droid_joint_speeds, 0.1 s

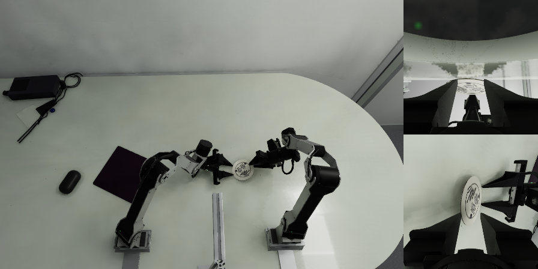R joints -8 106 56 -44 -43 -9, 294 -210 59, 3 68 -74, 0 74 68, 31. L joints -40 131 63 26 42 31, 291 -114 11, -1 -87 -49, 100 -2 1, 43. Camera -150 47 1004, 54 -3 -84, -2 -100 2

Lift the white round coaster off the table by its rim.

[-0.17, 0.22, 0.10, -0.38, -0.66, -0.47, 0.66, 0.00, -0.01, -0.01, 0.01, 0.00, 0.00, 0.53]
